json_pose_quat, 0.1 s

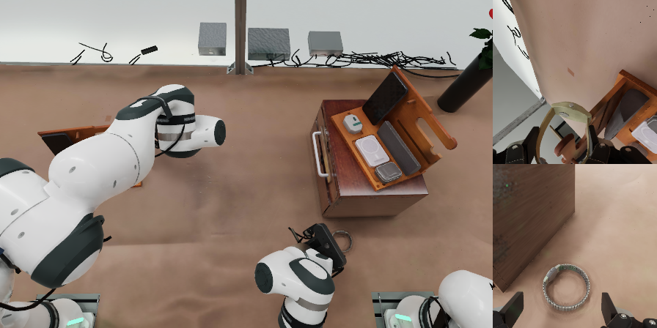R 219 -298 51, 34 -71 -61, -90 -43 -1, 88. L 592 335 162, 39 79 -48, -70 -9 -71, 58. Camera 14 7 1021, 45 -3 -89, -1 -100 2
{"right": {"position": [0.219, -0.298, 0.051], "rotation": [0.233, 0.758, -0.481, 0.375], "gripper": 0.088}, "left": {"position": [0.592, 0.335, 0.162], "rotation": [0.510, -0.736, 0.443, 0.045], "gripper": 0.058}}

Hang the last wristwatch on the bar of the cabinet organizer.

{"right": {"position": [0.225, -0.315, 0.037], "rotation": [0.234, 0.760, -0.480, 0.371]}, "left": {"position": [0.595, 0.350, 0.161], "rotation": [0.517, -0.731, 0.442, 0.049], "gripper": 0.018}}
